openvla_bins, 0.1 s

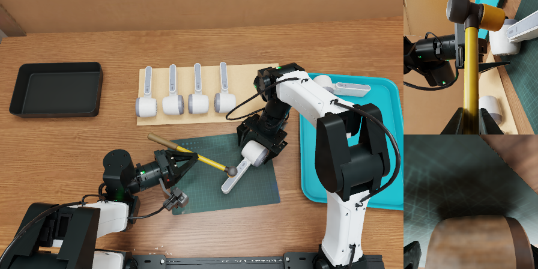R 148 46 797, -25 72 65, 77 55 -32, 81. L -22 60 703, 91 -33 27, -7 51 86, 13. Camera 801, -2 -35 -94

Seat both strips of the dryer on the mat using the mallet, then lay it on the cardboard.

128 128 128 128 128 128 225 128 128 128 128 128 128 0
